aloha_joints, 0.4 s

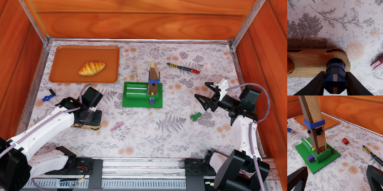R joints -23 61 34 -13 -68 -38, 288 -266 212, 65 72 -25, 74 -67 0, 77. L joints -31 66 42 -53 -6 -24, 195 213 90, 24 -3 -97, -12 -99 0, 25. Camera -146 5 957, 48 -2 -88, 0 -100 3
[-0.549, 1.144, 0.728, -0.921, -0.109, -0.412, 0.27, -0.407, 1.064, 0.589, -0.226, -1.187, -0.664, 0.85]

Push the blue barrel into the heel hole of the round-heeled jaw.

[-0.547, 1.159, 0.681, -0.859, -0.110, -0.411, 0.00, -0.407, 1.064, 0.589, -0.226, -1.187, -0.664, 0.85]
